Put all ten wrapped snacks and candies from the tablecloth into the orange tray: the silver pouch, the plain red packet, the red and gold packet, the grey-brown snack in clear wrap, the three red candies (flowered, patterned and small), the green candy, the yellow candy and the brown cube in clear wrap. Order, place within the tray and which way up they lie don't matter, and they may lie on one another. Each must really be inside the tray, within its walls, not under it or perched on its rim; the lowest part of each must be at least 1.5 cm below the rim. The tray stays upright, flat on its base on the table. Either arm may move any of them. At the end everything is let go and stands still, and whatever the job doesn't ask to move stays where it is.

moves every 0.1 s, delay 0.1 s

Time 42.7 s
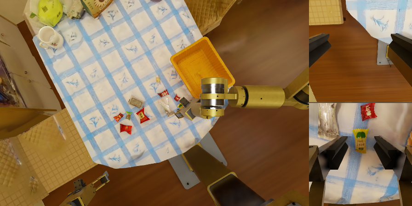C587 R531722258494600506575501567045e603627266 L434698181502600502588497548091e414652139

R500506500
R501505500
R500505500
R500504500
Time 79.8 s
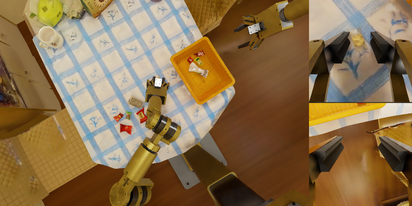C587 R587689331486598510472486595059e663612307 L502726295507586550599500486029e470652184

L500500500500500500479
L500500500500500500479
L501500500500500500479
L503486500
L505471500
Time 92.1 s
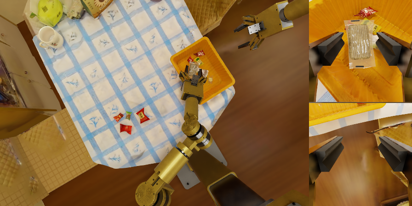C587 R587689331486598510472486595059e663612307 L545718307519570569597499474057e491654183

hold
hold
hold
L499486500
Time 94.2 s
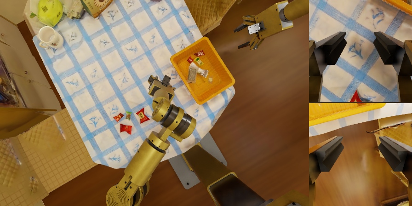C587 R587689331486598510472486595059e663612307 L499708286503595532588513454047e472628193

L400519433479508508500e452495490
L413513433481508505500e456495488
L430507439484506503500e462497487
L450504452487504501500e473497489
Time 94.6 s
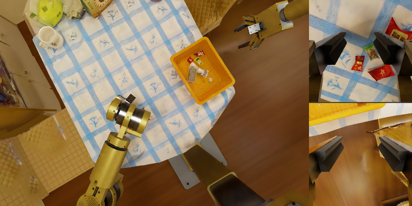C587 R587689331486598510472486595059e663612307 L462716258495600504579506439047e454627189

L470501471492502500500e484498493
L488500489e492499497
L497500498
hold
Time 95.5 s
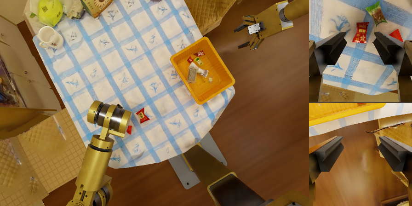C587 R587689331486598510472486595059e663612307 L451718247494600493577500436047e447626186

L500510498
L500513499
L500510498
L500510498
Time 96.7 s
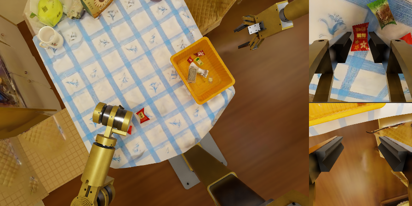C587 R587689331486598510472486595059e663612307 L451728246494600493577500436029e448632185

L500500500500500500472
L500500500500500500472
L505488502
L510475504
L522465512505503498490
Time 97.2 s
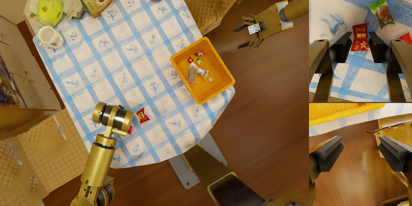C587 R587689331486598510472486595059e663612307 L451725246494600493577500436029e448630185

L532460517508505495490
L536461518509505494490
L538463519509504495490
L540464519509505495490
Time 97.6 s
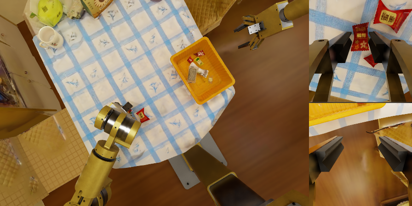C587 R587689331486598510472486595059e663612307 L466709253501600504573502432029e445625185

L541465520510505494490
L541467519509505494490
L542467519509505495490
L543468520509505495490
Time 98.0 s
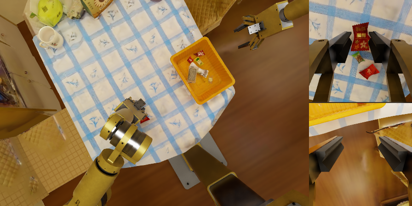C587 R587689331486598510472486595059e663612307 L482695260509598516569506428029e445621186

L543469519509505494490
L539472517509505494490
L535475515509505495490
L519486508505502497490
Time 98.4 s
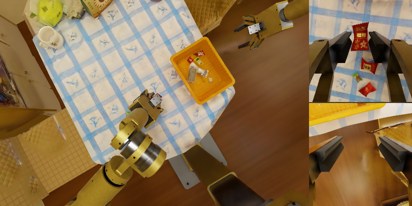C587 R587689331486598510472486595059e663612307 L499683268519594528564510424029e448618188

L505497501
hold
hold
L507503507502501499490e504505501
L526512523505503496490e515519504
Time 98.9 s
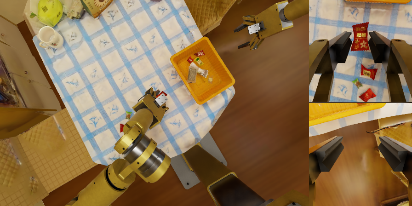C587 R587689331486598510472486595059e663612307 L503681270521593531563512423029e449620188

L550526538509505492490e530536506
L570539545512507490490e543551504
L579552541512507490490e553559498
L583560529511507490490e560560490
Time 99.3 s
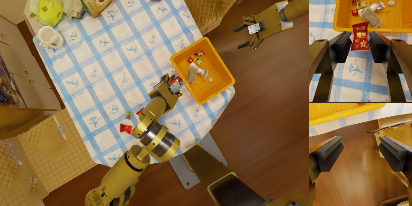C587 R587689331486598510472486595059e663612307 L523691289533583545559519422029e461634189

L578563514509507492490e559555483
L572562501507505494490e556547479
L559551491505504496490e545535479
L539533489502503498490e528520485
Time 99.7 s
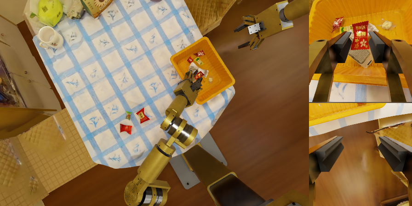C587 R587689331486598510472486595059e663612307 L552714297544572554555526420029e483654183

L518515492e512507494
L505503498
hold
hold
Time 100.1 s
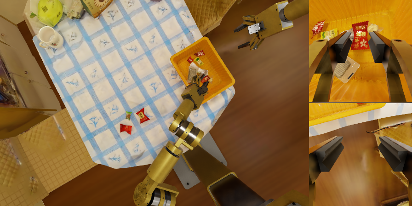C587 R587689331486598510472486595059e663612307 L559720294546571553553526419029e489658180

hold
L500505500
L500512500
L500509499
L501503499500500500514e494498502
L500500500500500500514e493497502
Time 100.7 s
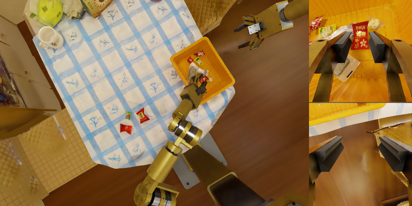C587 R587689331486598510472486595059e663612307 L559723294546571553554525420030e489659180

L496501501500500501512
hold
hold
hold
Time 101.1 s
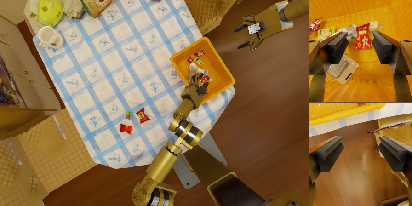C587 R587689331486598510472486595059e663612307 L559722294546571553553526419041e488658180

hold
L494489497
L488477494
L474470489497494501500
L463467485492489501500e469492505
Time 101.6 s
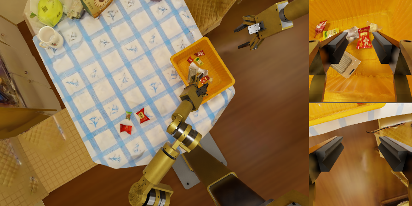C587 R587689331486598510472486595059e663612307 L554715291544573553556524421041e482658181

L462467484492488501500e470485508
L456467485492487503500
L462472485491487502506
L469474488492487501506
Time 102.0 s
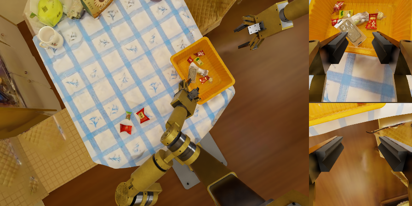C587 R587689331486598510472486595059e663612307 L539704284534580550569515429042e474654183

L484484495496493501500
L496494500e495492503
Le496496501
L498500501
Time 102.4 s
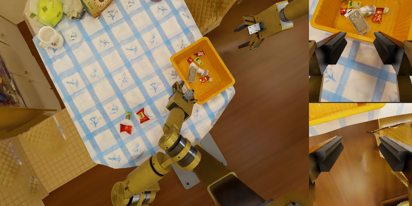C587 R587689331486598510472486595059e663612307 L533699281529583547575511435046e472650185

hold
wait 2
L483506495497496500500e493501498
L440520482490487501500e476505493
L392533463482476503500e457508486
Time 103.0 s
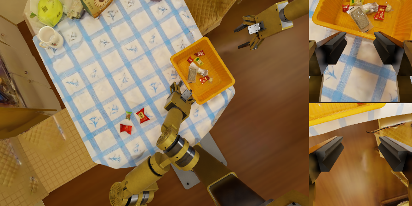C587 R587689331486598510472486595059e663612307 L527701280526585546578509438046e468650184

L364536443477469503500e445509478
L365528432478469504500e443508473
L386518431482473504500e451506473
L428508454490482503500e468504480
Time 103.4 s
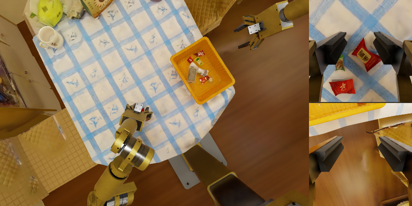C587 R587689331486598510472486595059e663612307 L470714252505598521598500479046e449653176

L470503481496493501500e486501491
L493501497
hold
hold
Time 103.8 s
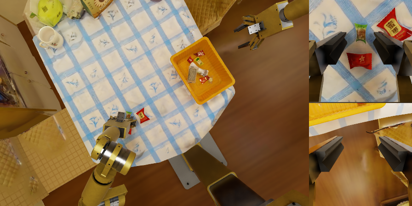C587 R587689331486598510472486595059e663612307 L462715246503598518599500486046e443654172

hold
L501506500
L501512500
L501511499
L501511499
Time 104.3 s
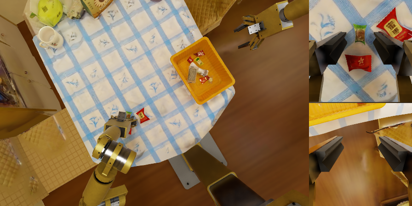C587 R587689331486598510472486595059e663612307 L463718246503598518599499486046e443655172

L501513500
L500511500
L500511500
L500513501
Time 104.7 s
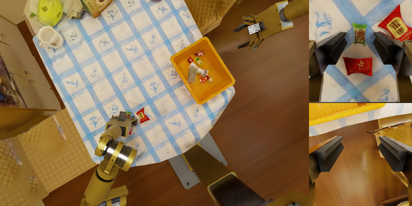C587 R587689331486598510472486595059e663612307 L463722247503598518599500486046e443657171

L500511501
L501508500
L501508501
L500505500500500500460
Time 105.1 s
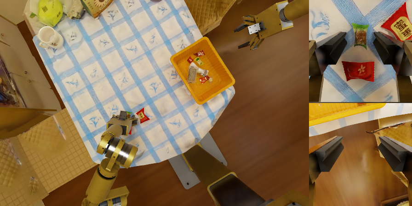C587 R587689331486598510472486595059e663612307 L463726247503598518599500486046e444658170

L500501499500500500460
L500500500500500500466
L500501500500500500477
L500500500500500500477
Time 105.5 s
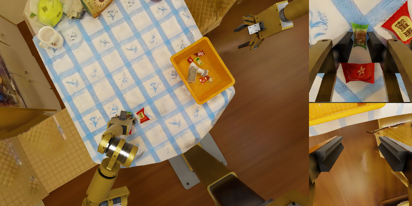C587 R587689331486598510472486595059e663612307 L463727247503598518599500486024e444658170

L500500500500500500477
L505488502
L510475504
L522465512502500499490
L532460517504500497490
L539460519506500496490
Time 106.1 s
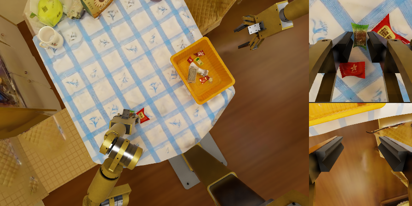C587 R587689331486598510472486595059e663612307 L469717250504598519599499486024e447654175

L541462519506500496490
L542465519505501496490
L542465519505501497490
L542466519505501497490
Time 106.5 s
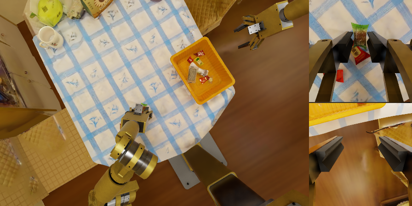C587 R587689331486598510472486595059e663612307 L486702258509596526599494486024e454648181

L545466520505501496490
L545467520505500496490
L544468519505500497490
L539472516505501497490
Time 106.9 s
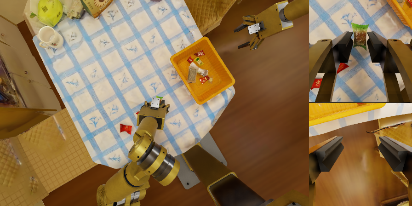C587 R587689331486598510472486595059e663612307 L503689265514594532599490486024e463641188

L536475515505501496490
L520486508503500498490
L506496502e498494501
Le495496500
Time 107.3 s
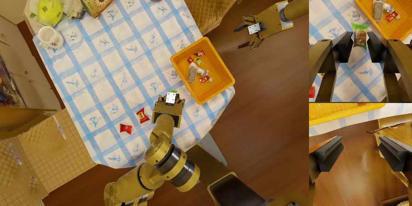C587 R587689331486598510472486595059e663612307 L515681270518591537598487485024e469637191

L497500501
hold
hold
hold
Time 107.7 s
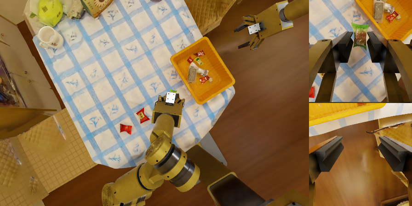C587 R587689331486598510472486595059e663612307 L515681270518591537598487485024e468636191

hold
L505504503e502501500
L519514511501500498490e509505500
L535528519502499496490e518511499
L548541523502499495490e526516497
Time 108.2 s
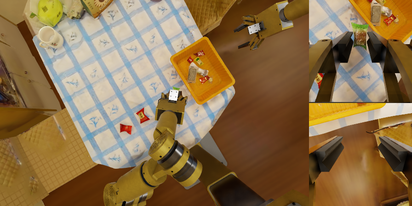C587 R587689331486598510472486595059e663612307 L520684274520590539598485485024e470637191

L555548525503499496490e532517496
L556550524505500496490e535517494
L554546520506501497490e534517492
L548540515505501497490e531513492
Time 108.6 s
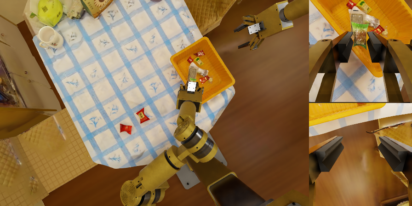C587 R587689331486598510472486595059e663612307 L542702286525585546597479485024e482643189

L539529509504502498490e525509493
L523518504503501499490e516506495
L509507500e506503498
L502502499
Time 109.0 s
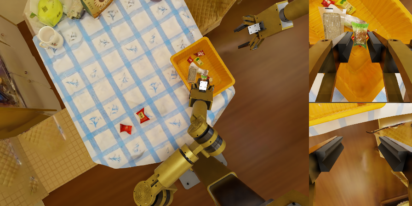C587 R587689331486598510472486595059e663612307 L555712290528582550596478482024e491647186

hold
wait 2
L500506500
L500513500
L500515499
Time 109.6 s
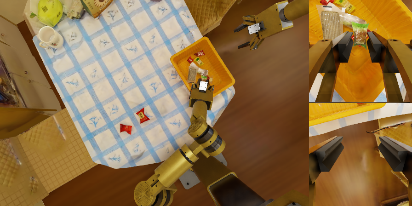C587 R587689331486598510472486595059e663612307 L555714290528581551596478483024e491648186

L500515499e495497502
L500509499e493493504
L495503501500500501514
L497500501500500501514
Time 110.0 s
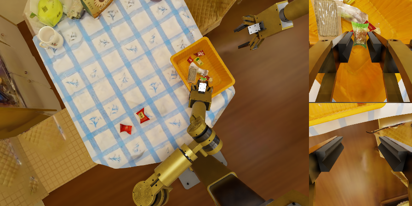C587 R587689331486598510472486595059e663612307 L556719289528582550596478482024e490648186

L500500501500500500513
hold
hold
hold
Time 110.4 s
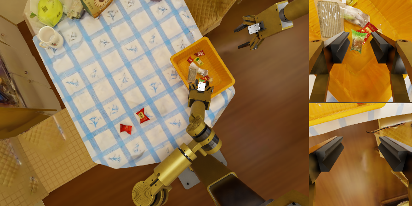C587 R587689331486598510472486595059e663612307 L555719290528582550596478483036e489647186

hold
L497487498
L495474496
L483464492497495502500
L472461487495489503500e483473512
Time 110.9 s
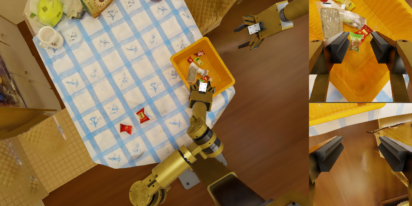C587 R587689331486598510472486595059e663612307 L554712288527583550596478484036e487645188

L473464487495488503534e485471512
L471471488495488504534
L484483494498493502523
L497493500500499500506
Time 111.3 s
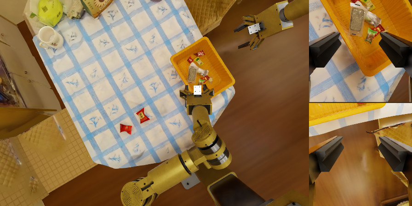C587 R587689331486598510472486595059e663612307 L542700282515587546598482503067e483636191

hold
hold
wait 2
L492502498499498500500e495500500
L471509489496494501500e481501499
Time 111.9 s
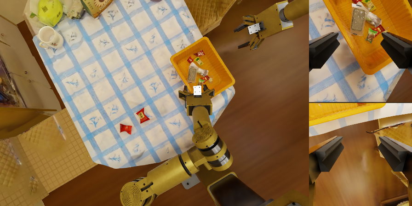C587 R587689331486598510472486595059e663612307 L541699281515588546598481505069e479636191

L444516477493488502500e463503497
L420522465491482503500e448504493
L406526454490480505500e440504487
L403527445489480506500e439503483
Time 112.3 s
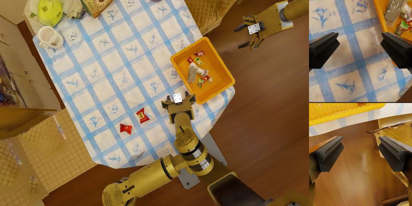C587 R587689331486598510472486595059e663612307 L518706270504592538596485526069e466636189

L412522444490481506500e446501481
L430516451492485506500e458500482
L455510467495491504500e473500487
L481504487498496502500e488500494
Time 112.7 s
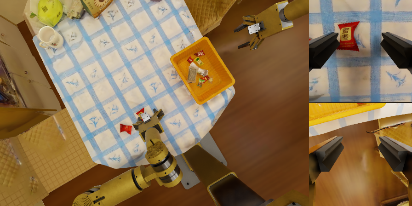C587 R587689331486598510472486595059e663612307 L486714248489596524587497550069e447637183

L495501498
hold
hold
hold
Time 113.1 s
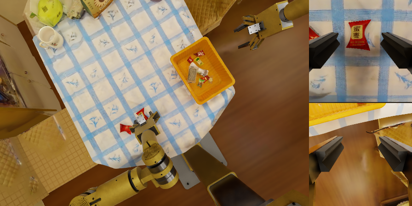C587 R587689331486598510472486595059e663612307 L483715246487596523586499551069e445637182

L499505500500502500500
L498511500500504500500
L497512499500504500500
L497512499
L497514501500502500500
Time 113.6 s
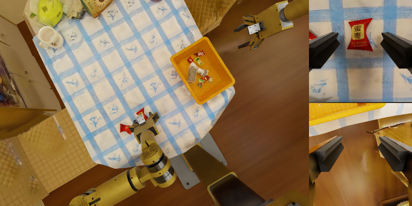C587 R587689331486598510472486595059e663612307 L482719246488596523588499548069e444639181

L498512501
L497511501
L498513502
L498511501500501500500
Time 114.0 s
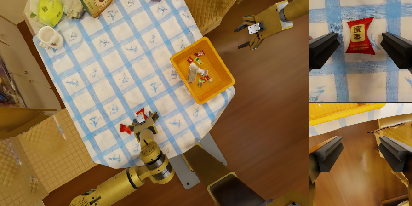C587 R587689331486598510472486595059e663612307 L481724247489596524589499546069e443641179

L499509500
L498508501
L499505500499500500460
L500502500500500500460
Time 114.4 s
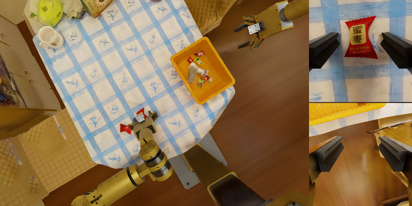C587 R587689331486598510472486595059e663612307 L481727248489596524589499545064e443642179

L500500500500500500460
L500500499500500500460
L500500500500500500460
L500501500500500500460
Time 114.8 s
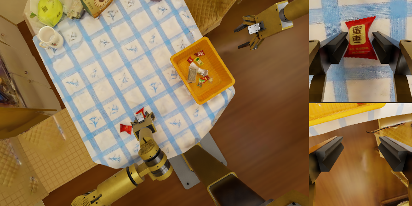C587 R587689331486598510472486595059e663612307 L480727248489596524589499545041e443642179

L506488503
L510475505
L522465514503503499490
L533461521507505498490
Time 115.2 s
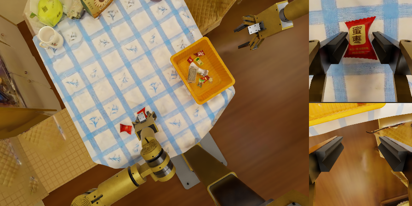C587 R587689331486598510472486595059e663612307 L485720250489596525590498544041e446639182

L539461523508506497490
L540463523508506497490
L539465524507506498490
L541466523507507498490
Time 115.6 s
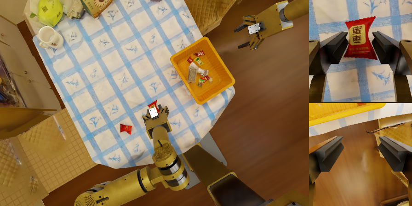C587 R587689331486598510472486595059e663612307 L498706258494594534592492537041e451633186

L543466524508507498490
L542468523508506498490
L537471521507506498490
L534474519507506498490
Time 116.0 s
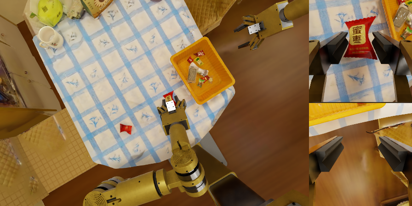C587 R587689331486598510472486595059e663612307 L515693267501590544595486527041e459627191

L519485511505503499490
L506496502
hold
hold
